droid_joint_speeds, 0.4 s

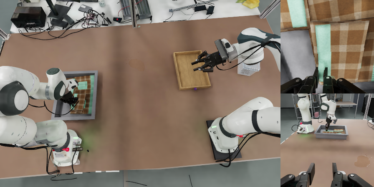R joints 29 -28 -33 -156 56 110 -128, 334 -328 311, -8 91 -41, 100 9 0, 40. L joints 6 -5 -12 -170 2 152 3, 257 506 41, -23 5 -97, -17 -99 -1, 12. Camera -183 30 1201, 38 -2 -92, -8 -100 -1

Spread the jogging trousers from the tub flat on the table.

[0.00, 0.00, 0.00, 0.00, 0.00, 0.00, 0.00, 0.55, -0.17, -0.85, 0.04, 0.12, -0.13, -0.96, 0.43, 1.00]
